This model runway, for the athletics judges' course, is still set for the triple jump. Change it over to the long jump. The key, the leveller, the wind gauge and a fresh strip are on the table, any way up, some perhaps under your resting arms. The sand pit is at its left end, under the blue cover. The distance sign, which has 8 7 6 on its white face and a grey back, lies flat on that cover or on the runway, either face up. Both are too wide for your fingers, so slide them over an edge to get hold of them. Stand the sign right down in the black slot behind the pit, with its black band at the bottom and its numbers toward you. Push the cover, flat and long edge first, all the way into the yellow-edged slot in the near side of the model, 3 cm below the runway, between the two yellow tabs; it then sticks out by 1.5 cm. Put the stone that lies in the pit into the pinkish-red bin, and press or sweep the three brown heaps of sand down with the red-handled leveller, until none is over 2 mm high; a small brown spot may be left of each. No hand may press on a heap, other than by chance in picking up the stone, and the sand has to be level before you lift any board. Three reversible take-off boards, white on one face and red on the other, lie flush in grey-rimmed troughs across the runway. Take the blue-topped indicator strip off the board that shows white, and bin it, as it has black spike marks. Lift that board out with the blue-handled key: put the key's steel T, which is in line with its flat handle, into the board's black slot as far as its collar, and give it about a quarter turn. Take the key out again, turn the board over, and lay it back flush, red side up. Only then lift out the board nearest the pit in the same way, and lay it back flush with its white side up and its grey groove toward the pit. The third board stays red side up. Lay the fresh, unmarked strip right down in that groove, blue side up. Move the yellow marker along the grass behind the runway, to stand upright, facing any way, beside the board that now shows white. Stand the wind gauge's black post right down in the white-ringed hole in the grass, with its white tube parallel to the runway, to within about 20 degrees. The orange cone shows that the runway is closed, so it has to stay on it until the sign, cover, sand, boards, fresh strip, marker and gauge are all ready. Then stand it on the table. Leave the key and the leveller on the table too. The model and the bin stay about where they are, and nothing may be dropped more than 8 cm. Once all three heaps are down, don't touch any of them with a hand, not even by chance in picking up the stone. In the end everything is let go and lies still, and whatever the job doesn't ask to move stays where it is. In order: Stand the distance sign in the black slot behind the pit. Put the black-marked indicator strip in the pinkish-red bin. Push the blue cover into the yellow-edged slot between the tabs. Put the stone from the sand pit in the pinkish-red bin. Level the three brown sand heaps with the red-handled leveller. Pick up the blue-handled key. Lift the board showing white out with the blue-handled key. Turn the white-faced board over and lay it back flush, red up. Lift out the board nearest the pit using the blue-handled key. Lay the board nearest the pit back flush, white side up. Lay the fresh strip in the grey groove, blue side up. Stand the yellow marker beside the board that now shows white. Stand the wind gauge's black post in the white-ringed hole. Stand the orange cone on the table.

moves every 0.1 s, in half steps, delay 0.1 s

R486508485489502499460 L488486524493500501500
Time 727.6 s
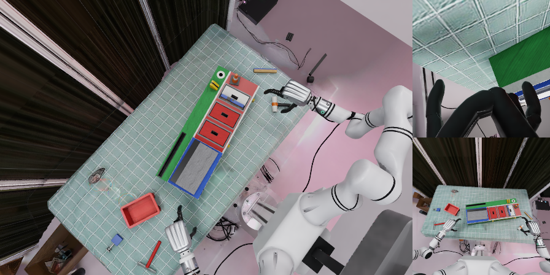C582 R571748326434569471430456557103e644671300 L481763207546570554448472580100e487680125

R472518471478504497460 L476470547486498501500
R465522464475504497460 L470458559484498499500
R469518466476506498480 L476464557489498499500
R471514466476506498492 L478464560493498498500
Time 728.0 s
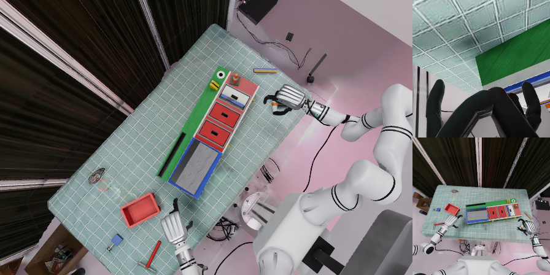C582 R566751320434565464431466564045e643671301 L476757216544575548447479582100e483673129

R470516465473506498500 L479464562495496496500
R482510481484504499500 L485476537
R485506481486504501500 L489478539
R479508473480506500500 L485478549497496500500
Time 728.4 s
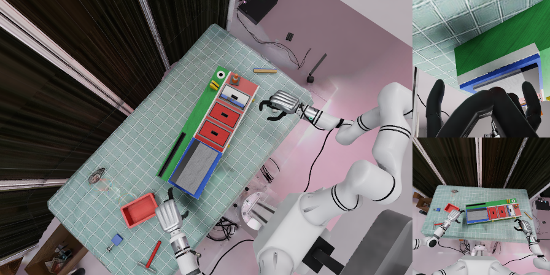C582 R561754315432560457434477571039e640671302 L472752226544577547445482582100e478667137

R473510465474506500500 L483464569497496500500
R484506479484504499500 L492480542
R487504480484504502500 L492482542500498500500
R484504472478506502500 L488484553497496500500
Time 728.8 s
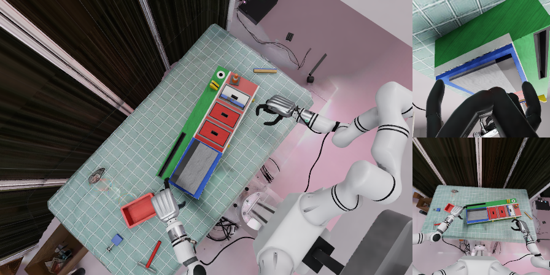C582 R558755310431553452437487576039e639671303 L469747236543577546443484580100e476664146

R479504466476508501500 L486474574498496501500
R480502468474508502500 L486480574498496501500
R481502469474508502500 L489486574498494501500
R483502468476508501500 L489490574497494502500
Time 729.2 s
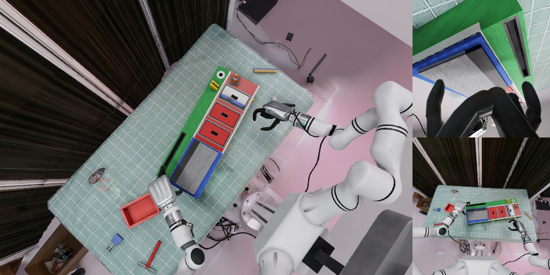C582 R554756303427544447441500581039e638671304 L466743250540579546440484579100e475662159

R483500468474508502500 L493496576497494502500
R484500469474508502500 L493502576495494504500
R485500471476508501500 L495508575492494503500
R484498469474510502500 L498514575494492505500
